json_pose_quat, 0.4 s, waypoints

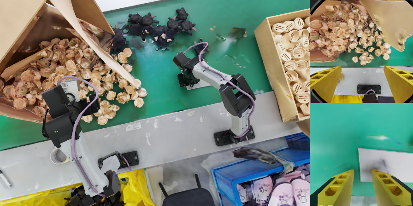R 327 -133 -11, -4 -2 -100, 5 -100 1, 37. L 271 344 306, 47 2 -88, 0 -100 -2, 94. Camera 78 92 1094, 16 -3 -99, -21 -98 0
{"right": {"position": [0.327, -0.133, -0.011], "rotation": [0.007, 0.999, 0.026, -0.021], "gripper": 0.037}, "left": {"position": [0.271, 0.344, 0.306], "rotation": [0.010, -0.971, 0.001, -0.240], "gripper": 0.094}}

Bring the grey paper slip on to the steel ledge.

{"right": {"position": [0.333, -0.130, -0.017], "rotation": [0.001, 0.999, 0.035, -0.008], "gripper": 0.000}}
